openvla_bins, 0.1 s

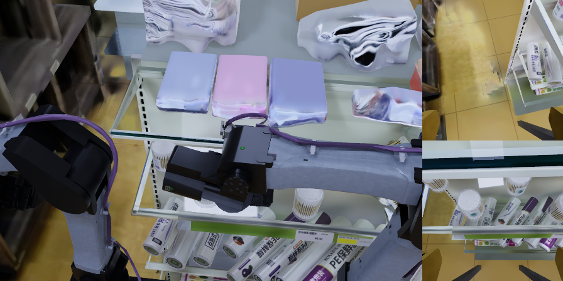R 42 70 786, 6 -2 100, 99 9 -6, 85. L -384 83 868, 21 -1 98, 95 23 -20, 84. Camera 846, 0 -70 -71

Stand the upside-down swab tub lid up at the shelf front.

126 130 130 129 128 128 231 128 128 128 128 128 128 231
